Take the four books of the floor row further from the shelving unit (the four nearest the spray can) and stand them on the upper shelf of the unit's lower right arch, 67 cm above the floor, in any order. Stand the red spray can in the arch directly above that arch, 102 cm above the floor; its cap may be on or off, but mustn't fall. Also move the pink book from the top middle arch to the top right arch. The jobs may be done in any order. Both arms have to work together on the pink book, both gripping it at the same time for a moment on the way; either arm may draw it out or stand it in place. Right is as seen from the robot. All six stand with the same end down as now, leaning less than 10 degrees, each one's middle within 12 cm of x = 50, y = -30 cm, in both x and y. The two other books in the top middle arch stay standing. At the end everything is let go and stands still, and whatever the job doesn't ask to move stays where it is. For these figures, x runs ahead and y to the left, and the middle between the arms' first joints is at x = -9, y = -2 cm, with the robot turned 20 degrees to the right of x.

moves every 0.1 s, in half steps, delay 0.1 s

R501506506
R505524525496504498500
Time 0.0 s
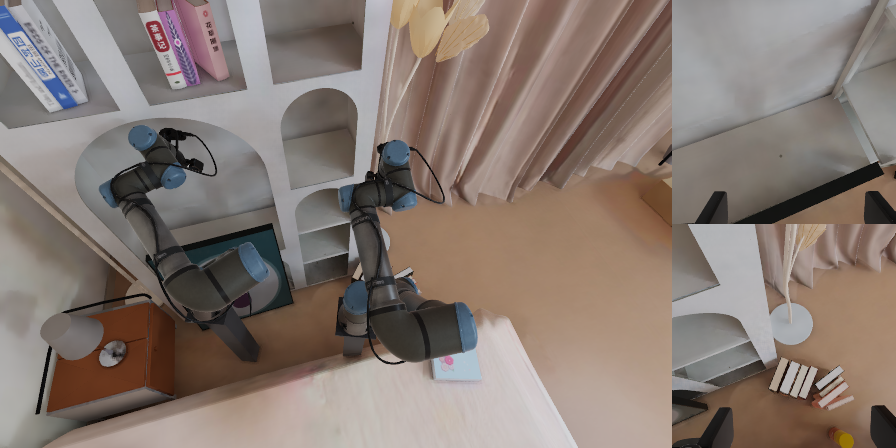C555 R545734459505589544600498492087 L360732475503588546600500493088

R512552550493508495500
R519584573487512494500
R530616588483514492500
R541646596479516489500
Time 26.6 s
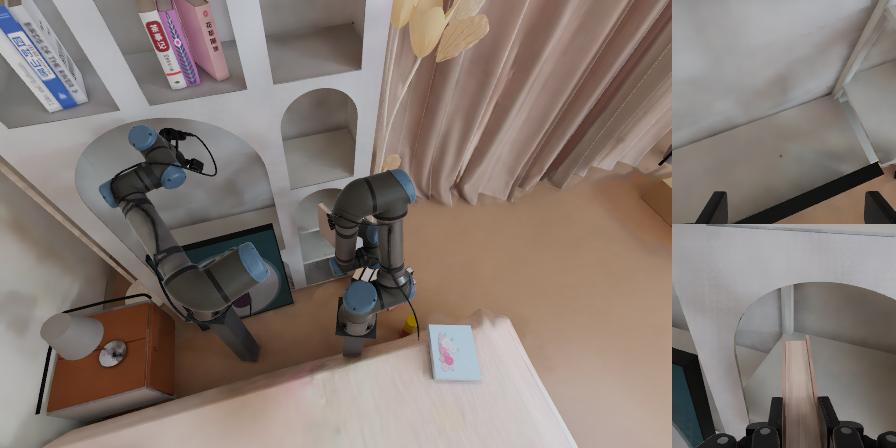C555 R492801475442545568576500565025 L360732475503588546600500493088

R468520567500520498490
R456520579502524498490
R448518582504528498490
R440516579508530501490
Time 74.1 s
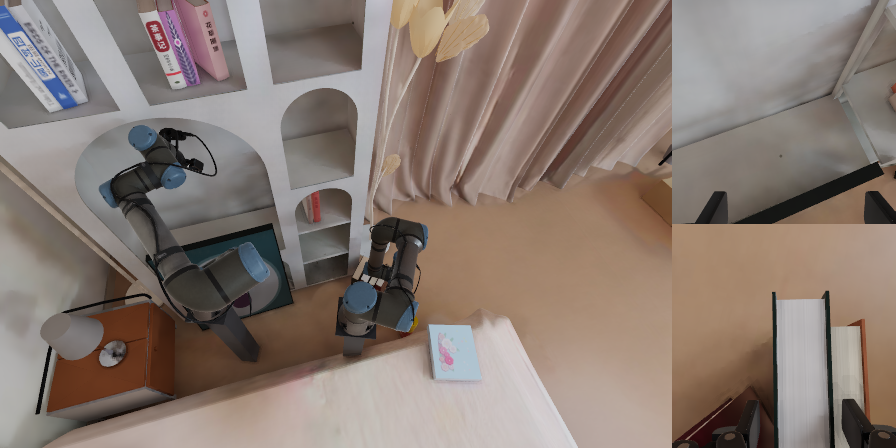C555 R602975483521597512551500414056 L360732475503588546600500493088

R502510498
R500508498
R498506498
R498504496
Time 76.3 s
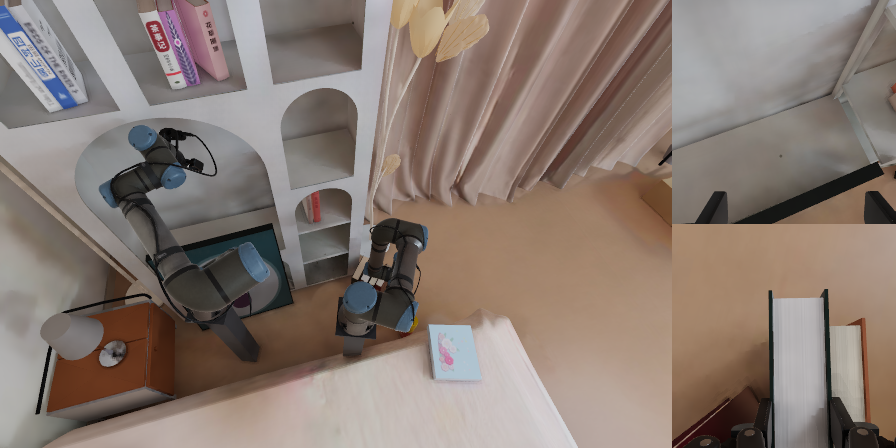C555 R602976482521597512551499414039 L360732475503588546600500493088

R503490506
R503494508
R503494508
R503494508
R503494506
R503494506
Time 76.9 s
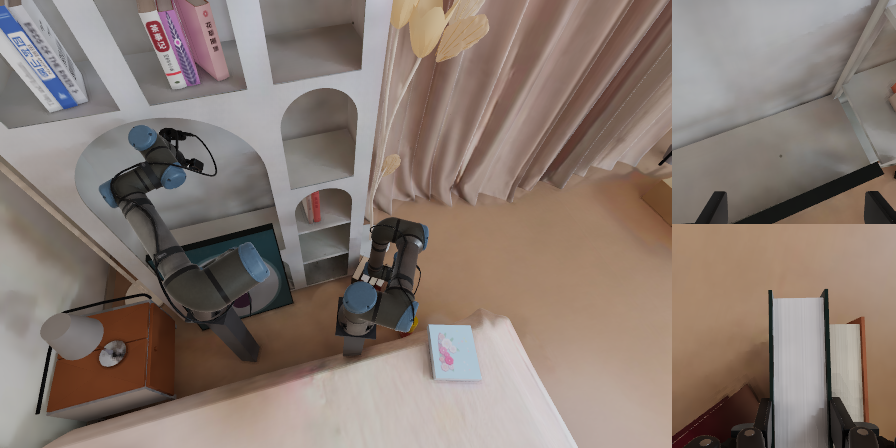C555 R602975482521597511551499414039 L360732475503588546600500493088

R502496504
hold
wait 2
R524506519
R577512562
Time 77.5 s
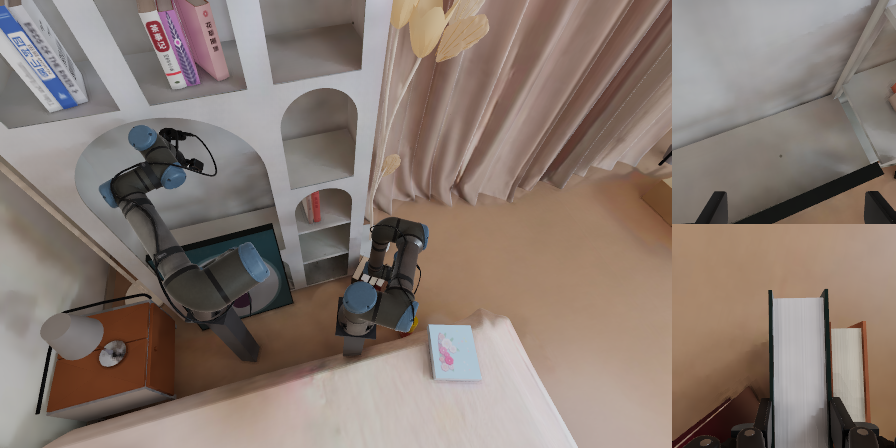C555 R603974483521597512551500414039 L360732475503588546600500493088

R632512594
R626506578
R568504534
R516504504
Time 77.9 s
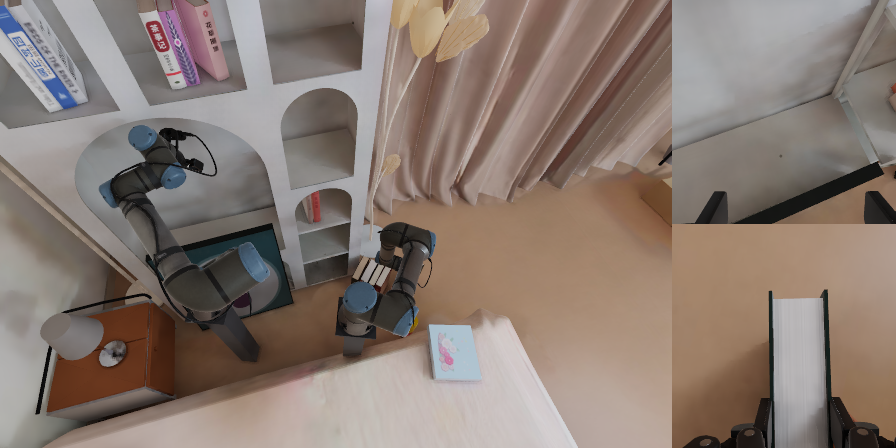C555 R622975497521597512550500414039 L360732475503588546600500493088

R497506496
R497504496
R497504496
R497504496
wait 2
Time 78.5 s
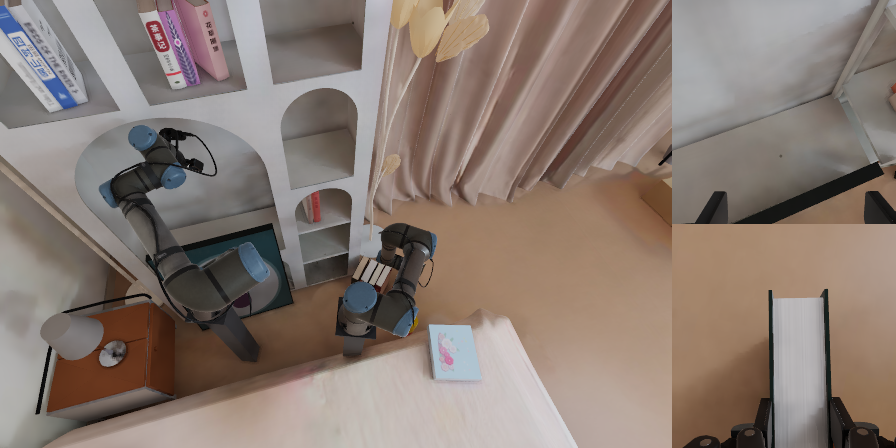C555 R623975497521597512551500414039 L360732475503588546600500493088

hold
R500498500500500500517
R500496500500500500517
R500496500500500500517
R502496502500500500511
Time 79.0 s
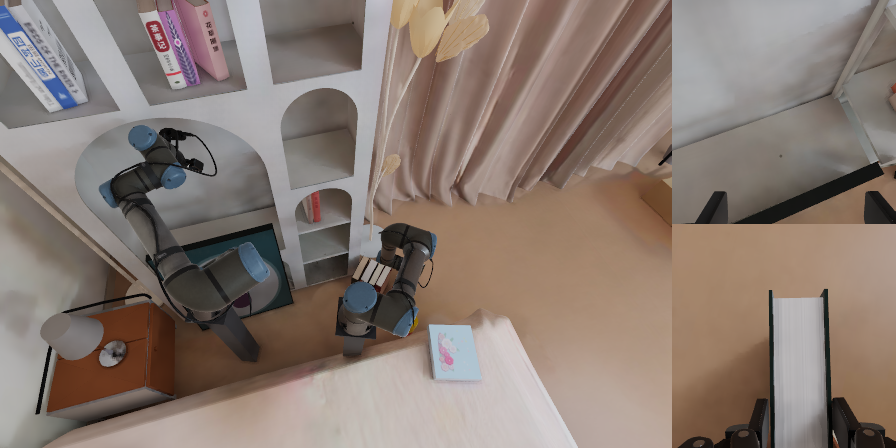C555 R623975497521597512551500414051 L360732475503588546600500493088

hold
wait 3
R500482502
R500454502
R500442500
